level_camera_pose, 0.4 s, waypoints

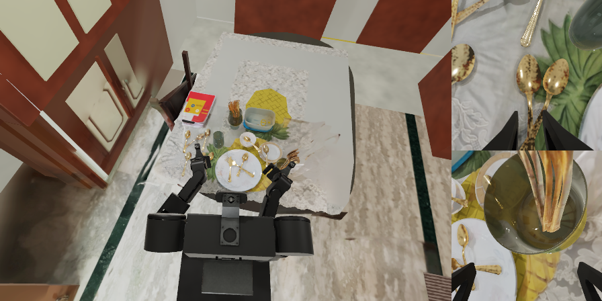R 271 1129 496, 5 80 60, 76 36 -55, 99. L -115 1192 601, 3 82 57, 98 -13 14, 23. Camera 1248, 1 87 49, 100 -1 0
R568782374505580560576536445099 L471798400503582557598487514023

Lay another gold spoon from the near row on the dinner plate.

L471809403504582557598486513024
